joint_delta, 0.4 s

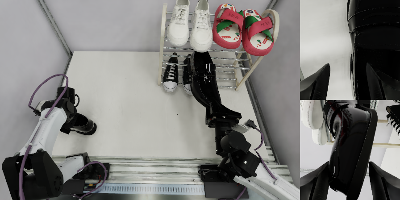R joints 49 14 11 7 55 86, 228 -224 254, 99 -10 5, 5 -2 -100, 49. L joints 10 66 43 -55 -35 -64, 186 410 101, 9 57 -82, 98 -20 -3, 46. Camera -119 15 861, 51 1 -86, 2 -100 -1

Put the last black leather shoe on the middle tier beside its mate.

R432523523506454497458 L540541434616572553494
